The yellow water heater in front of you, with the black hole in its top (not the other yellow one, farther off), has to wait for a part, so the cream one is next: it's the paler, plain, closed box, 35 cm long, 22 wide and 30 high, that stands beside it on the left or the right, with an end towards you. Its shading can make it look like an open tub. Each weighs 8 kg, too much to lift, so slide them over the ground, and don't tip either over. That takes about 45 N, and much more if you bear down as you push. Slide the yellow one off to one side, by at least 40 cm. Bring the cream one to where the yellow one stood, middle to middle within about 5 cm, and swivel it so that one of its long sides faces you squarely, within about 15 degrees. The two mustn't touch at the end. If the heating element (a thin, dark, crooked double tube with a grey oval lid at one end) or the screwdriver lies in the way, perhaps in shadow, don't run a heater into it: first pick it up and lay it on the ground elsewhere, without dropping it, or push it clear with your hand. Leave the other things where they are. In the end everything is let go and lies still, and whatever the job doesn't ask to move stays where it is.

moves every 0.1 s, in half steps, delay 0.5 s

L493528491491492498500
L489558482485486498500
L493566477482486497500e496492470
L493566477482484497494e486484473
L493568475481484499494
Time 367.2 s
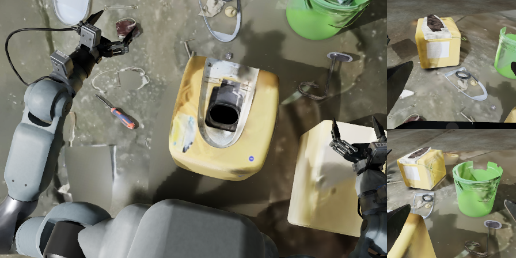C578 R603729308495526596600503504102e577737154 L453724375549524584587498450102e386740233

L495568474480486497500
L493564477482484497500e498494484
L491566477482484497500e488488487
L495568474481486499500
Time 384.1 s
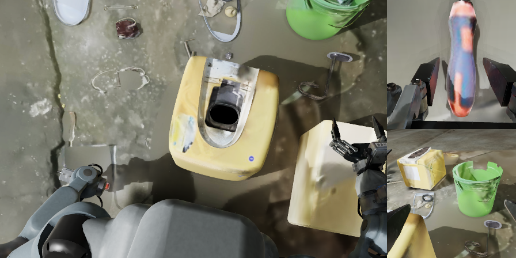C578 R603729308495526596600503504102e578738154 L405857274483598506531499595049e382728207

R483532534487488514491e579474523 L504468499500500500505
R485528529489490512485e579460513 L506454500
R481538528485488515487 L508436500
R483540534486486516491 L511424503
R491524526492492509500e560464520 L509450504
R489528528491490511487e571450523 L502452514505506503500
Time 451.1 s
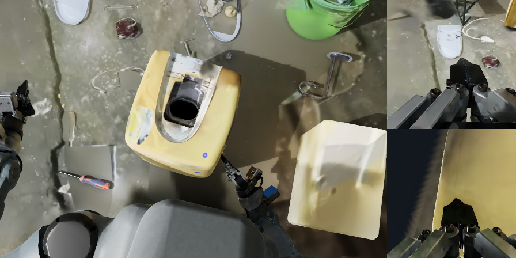C578 R521787291446454570472589537000e582753184 L380752341498542591600500502000e371680192

R500500500500500500500
R500500500
R505498505
R505498505
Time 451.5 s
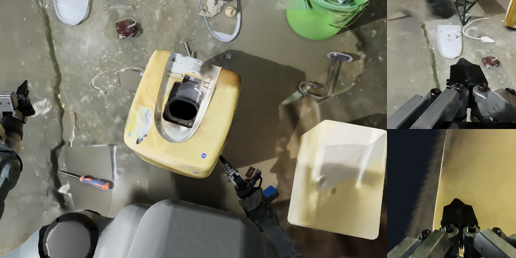C578 R520787290445454569471589536000e582753184 L380752341498542591600500502000e371680192

R505498503
hold
hold
hold
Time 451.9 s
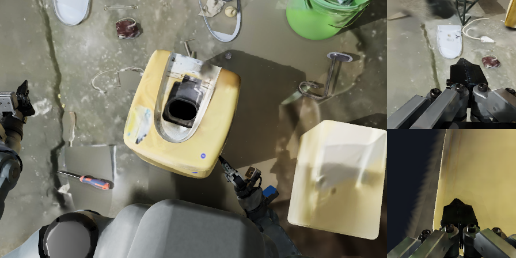C578 R519788290444454569471589536000e582753184 L380752341498542591600500502000e371680192

hold
hold
R488494501502494501500
R475488501505490503500
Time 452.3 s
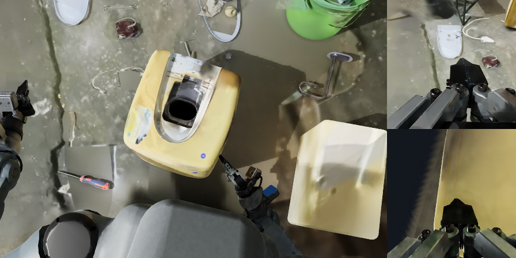C578 R520787290445454569471589536000e582753184 L380752341498542591600500502000e371680192

R478488502504494501500
R475484501504496501500
R473484501504496501500
R471482502505494503500
R470482503505494503500
R467480501505494503500
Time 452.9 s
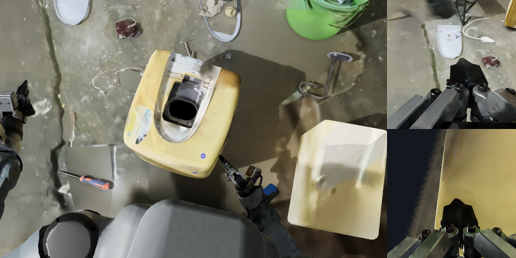C578 R520787290443453568469588536000e583754185 L380752341498542591600500502000e371680192

R467480501505494503500
R465480500505492503500
R462480498505492503500
R500500500500500500500
R500500500
R505498503
R505498503
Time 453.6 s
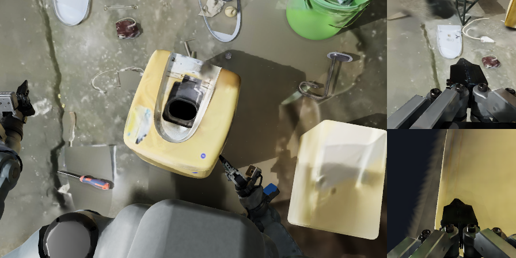C578 R520787290443453567470588536000e583754186 L380752341498542591600500502000e371680192

R503500503
hold
hold
hold
